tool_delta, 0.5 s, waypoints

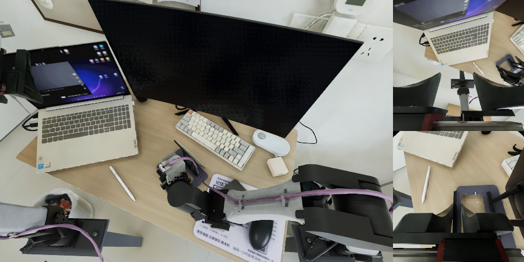R -109 593 193, -65 36 67, 74 11 66, 21. L -439 322 310, -1 89 46, 100 1 0, 87. Camera 626, -1 84 54, 100 1 0

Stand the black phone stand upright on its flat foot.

R557485478530498543479 L500500500
